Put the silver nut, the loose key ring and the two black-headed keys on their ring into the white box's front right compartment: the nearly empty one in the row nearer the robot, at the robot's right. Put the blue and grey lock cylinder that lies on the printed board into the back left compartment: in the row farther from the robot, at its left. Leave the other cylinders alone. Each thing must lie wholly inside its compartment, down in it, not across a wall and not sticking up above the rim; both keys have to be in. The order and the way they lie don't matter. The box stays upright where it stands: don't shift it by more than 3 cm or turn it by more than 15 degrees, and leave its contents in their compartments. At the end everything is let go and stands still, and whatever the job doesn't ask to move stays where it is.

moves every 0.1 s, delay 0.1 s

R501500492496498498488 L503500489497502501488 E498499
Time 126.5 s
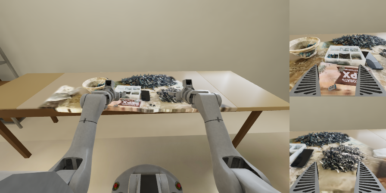C533 R563614440495544589600501505119e554591282 L447616434501543590600500498119e437591280 E500533

R501500484493495497488 L507500477494504503488
R502498471488491494483 L512499457488508505483
R504499460483488492489 L514499442484510507489
R510498453483486491484 L513499436490513507484
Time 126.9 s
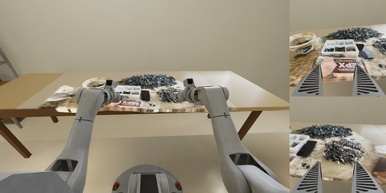C533 R562616431489557581599497515097e561590284 L451616422507554584599504490097e433591280 E500533

R509495474488493493489 L507496462490507505489
R514498466483492490495e603447526 L506503455483506507495e408429528
R515499450476488487489e608422534 L506498439476507511489e399397543
R526499433470484484489e614396536 L506495412470511514488e380329551
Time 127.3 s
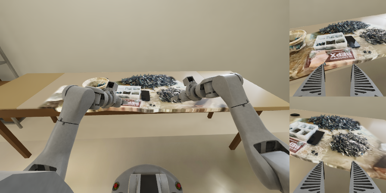C533 R556615422481568571595494531076e584581291 L461615409516560578597506475076e417583280 E500533

R538499418465483482483e609374536 L502496386464514518483e387293554
R554497409462484480489e595359534 L485505360456512521489e404273552
R570492407461487479484e576351531 L457519338449507526484e426266546
R579484412462490480489e552350526 L437529321443504530489e450264539
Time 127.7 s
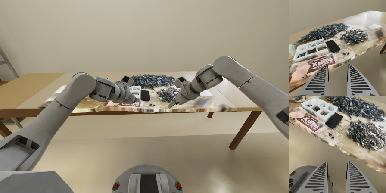C533 R548620405478585548583491554055e601562301 L485606402531562572587511452055e405565291 E500533

R574479415464491481483e530352521 L425531311440503533483e474273534
R567475417465490482489e511363520 L416526310440501535489e497288529
R562473429470493484500e501384515 L413517314442499536500e517312523
R555469445476495486500e495404511 L416509317444499536500e534337519
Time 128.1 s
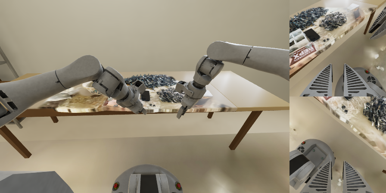C533 R557625379489599512571500571034e608530309 L496611371532583545572509431034e401527305 E500533

R545468471486498490500e494428505 L418503335450498534500e539365513
R524471496496500495500e496453501 L425495359457497531500e542391508
R503481512 L439487406472496524500e532425502
R497495505 L461484457487497515500e519456498
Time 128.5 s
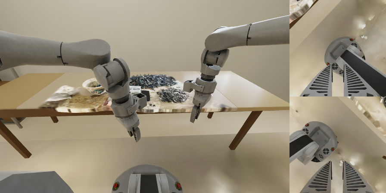C533 R568618371498600499570502572034e607511311 L483615333511599507570497429034e407500310 E500533

L491486503501500504500
L500496504
hold
hold
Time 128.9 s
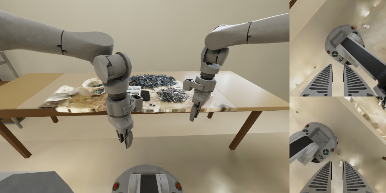C533 R568617372498600499569502572034e606511311 L477611328503600501571499430034e411491310 E500533

B505502500
B509504500
B514505500
B518507500
B520508500
B521508500
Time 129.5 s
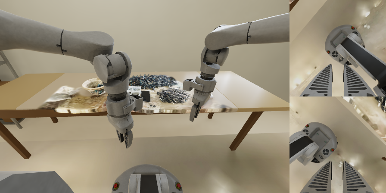C534 R567619377498600499570502571034e605512316 L476613333503600501571499429034e410493316 E500533

B521508500
B520508500
B520509500
B520509500
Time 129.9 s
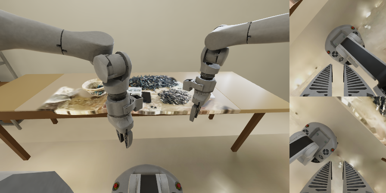C533 R568616374498600499569502572034e607509313 L478609329503600501571499430034e412490311 E500533

B520509500
B521509500
B521508500
B521508500
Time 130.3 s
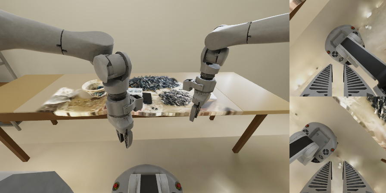C533 R567619374498600499569502573034e606512314 L477612329503600501572499431034e411493311 E500533

B521508500
B521508500
B520509500
B520509500
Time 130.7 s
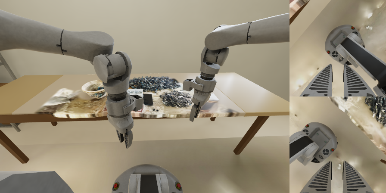C534 R572618372498600499569502572034e611511311 L481611328503600501571499430034e416491310 E500533

B520509500
B520509500
B521508500
B521508500
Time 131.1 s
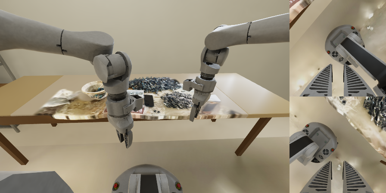C533 R567613372498600499569502572034e606507311 L477607327503600501571499430034e411487309 E500533

B521508500
B521508500
B521509500
B520509500
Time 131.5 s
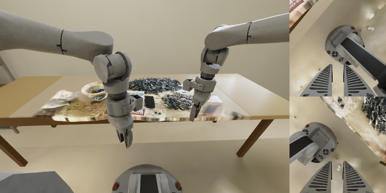C534 R567617371498600499569502572034e606511311 L477611327503600501571499430034e411491309 E500533

B520509500
B520509500
B520508500
B521508500
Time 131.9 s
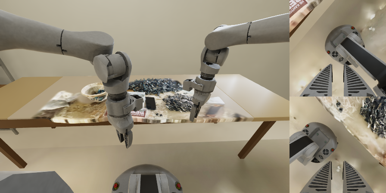C533 R568616373498600499570502571034e606510312 L476610330503600501571499429034e411490312 E500533

B521508500
B521508500
B521509500
B520509500
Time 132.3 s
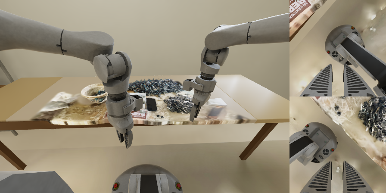C533 R566617372498600499572502570034e603511309 L474611330503600501569499428034e408491314 E500533

B520509500
B520509500
B520508500
B521508500
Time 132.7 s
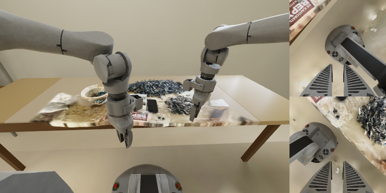C533 R569618372498600499569502572034e608511311 L479611328503600501571499430034e413492309 E500533

B521508500
B521508500
B521509500
B520509500
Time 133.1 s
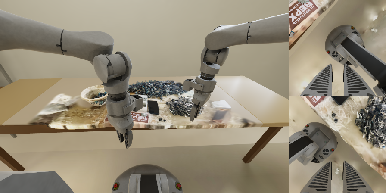C533 R572617374498600499569502572034e610511313 L481611330503600501571499430034e415491312 E500533

B520509500
B520509500
B520508499
B521508500
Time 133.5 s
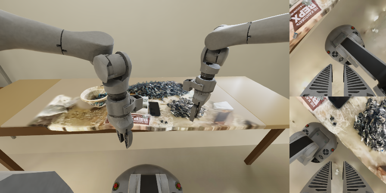C533 R567617372498600499569502572034e606510311 L477611327503600501571499430034e411491310 E500533

B521508500
B521508500
B521509500
B521509500
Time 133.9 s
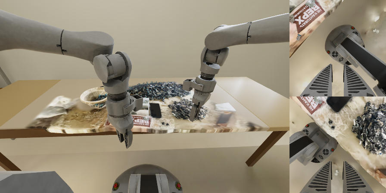C534 R572618375498600499570502571034e610511314 L481611332503600501571499429034e415492314 E500533

B520509500
B520509500
B520508500
B520508500
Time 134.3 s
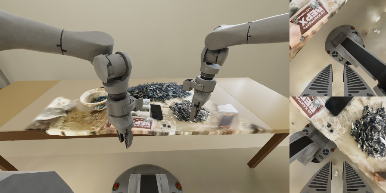C533 R568615372498600499571502571034e606509311 L476609329503600501570499429034e411489312 E500533

B521508500
B521508500
B521509500
B521509500
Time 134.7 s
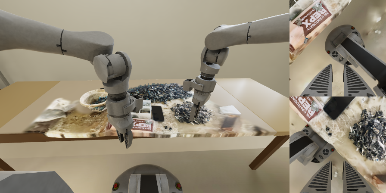C534 R568619373498600499570502572034e607512312 L477612329503600501571499430034e412493311 E500533

B520509500
B520509500
B520508500
B521508500
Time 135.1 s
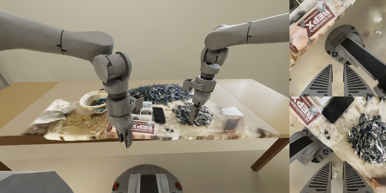C533 R570617371498600499570502571034e608510309 L479610327503600501571499429034e413491310 E500533

B521508500
B521508500
B521509500
B520509500
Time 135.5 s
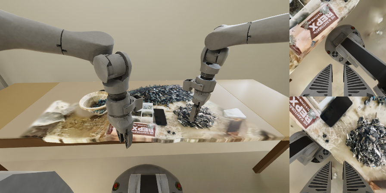C533 R569617377498600499570502572034e607510316 L478610334503600501571499429034e412490316 E500533

B520509500
B520509500
B521508500
B521508500
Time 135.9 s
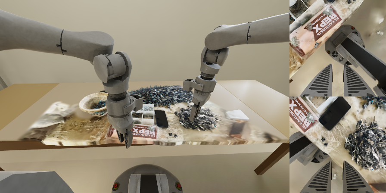C533 R567618373498600499570502572034e605511312 L476611329503600501571499430034e410492311 E500533

B521508500
B521509500
B520509500
B520509500
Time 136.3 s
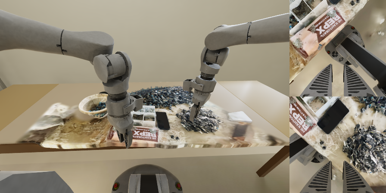C533 R568613369498600499570502572034e607507308 L477607325503600501571499429034e411487307 E500533

B520509500
B520508500
B521508500
B521508500
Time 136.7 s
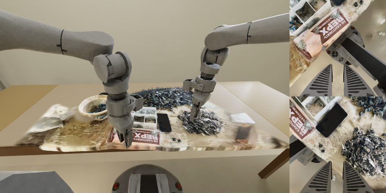C533 R567618372498600499571502570034e604511310 L475611330503600501569499428034e409492313 E500533

B521508500
B521509500
B521509500
B520509500
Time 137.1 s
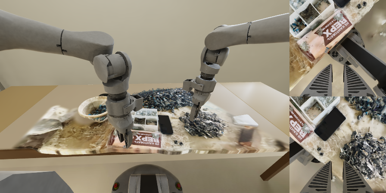C533 R567622369498600499571502571034e604515308 L475615327503600501570499428034e409496310 E500533

B520509500
B520508500
B520508500
B521508500
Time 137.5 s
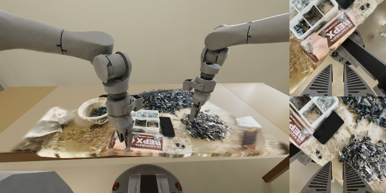C534 R568616370498600499570502571034e606510309 L477610327503600501570499429034e411490310 E500533

B521508500
B521509500
B521509500
B520509500
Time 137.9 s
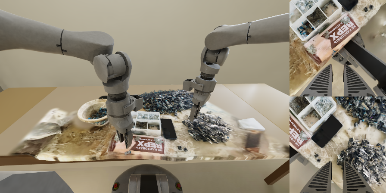C532 R564614371498600499569502572034e603507310 L473607327503600501571499430034e408487309 E500533

B520509500
B520508500
B520508500
B521508500
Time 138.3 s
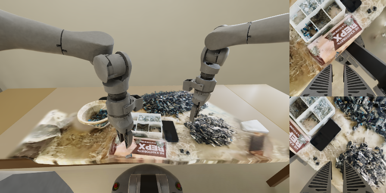C533 R569616374498600499570502571034e607510313 L478610331503600501570499429034e412490314 E500533

B521508500
B521509500
B521509500
B516507500
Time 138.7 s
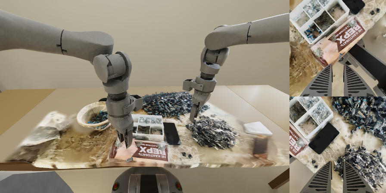C533 R565615369498600499569502572034e604508308 L475608324503600501571499430034e409489306 E500533

B511505500
B507503500
hold
hold
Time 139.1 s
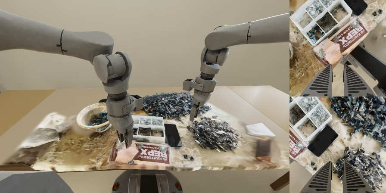C533 R570617371498600499570502572034e608510310 L479610327503600501571499429034e413491309 E500533

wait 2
L502511498500506500500
L504521496499512500500
L506539488498520500500
L508552485498526500500e519527519
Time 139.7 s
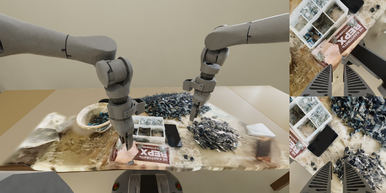C533 R570617371498600499570502572034e608510310 L480616327503600502561500421034e415494312 E500533

L507546481497521501500e520520516
L506531486498516501500
L503517492499508500500
L500507493
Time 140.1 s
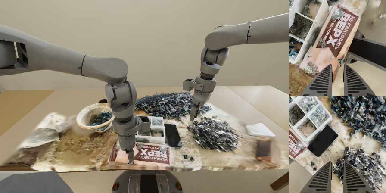C533 R570617371498600499570502572034e608510310 L483631324503600500538499407034e421503317 E500533

L500502498
hold
Le502497500
Le502496500
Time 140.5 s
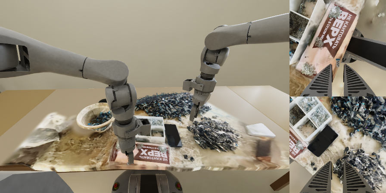C533 R570617371498600499570502572034e608510310 L483632322503600499537498407034e421504317 E500533

L501499502
hold
hold
L500509500
L500518499
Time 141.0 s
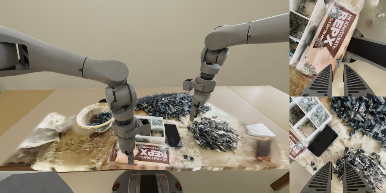C533 R570617371498600499570502572034e608510310 L483632323503600500537499407034e421504317 E500533

L500520497
L500518497
L499513498e506499503
L499510498e507494502
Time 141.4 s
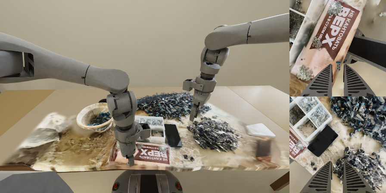C533 R570617371498600499570502572034e608510310 L482640322503600499537498407034e422508319 E500533

L502502504501500500495
L501500502500500500495
L500500501500499500492
L499500501500499500492
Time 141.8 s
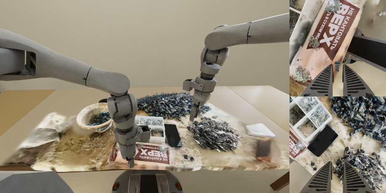C533 R570617371498600499570502572034e608510310 L483641322503600499537498407028e424507319 E500533

L499500501500500500492
L499500500500500500492
L499500501500500500492
L499500501500500500493
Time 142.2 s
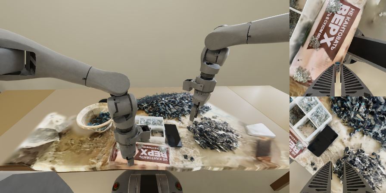C533 R570617371498600499570502572034e608510310 L483641322503600499537498407015e424507319 E500533

L499500500500500500494
L499500500500500500495
L500500500500500500495
L500500500500500500506
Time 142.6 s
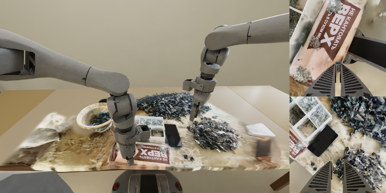C533 R570617371498600499570502572034e608510310 L483641323503600499537498407013e423507319 E500533

hold
hold
hold
L500489501
L500477502
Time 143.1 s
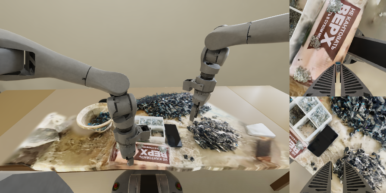C533 R570617371498600499570502572034e608510310 L483640322503600499537498407013e423506319 E500533

L501469517
L500467531
L499480549503499500500e509481499
L499492562504500500500e515490503
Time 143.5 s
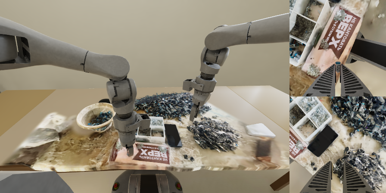C533 R570617371498600499570502572034e608510310 L483630330503600500537498407013e424499317 E500533

L500496567
L500499564502499500500
L500503559
L502502560501499500500e535496508
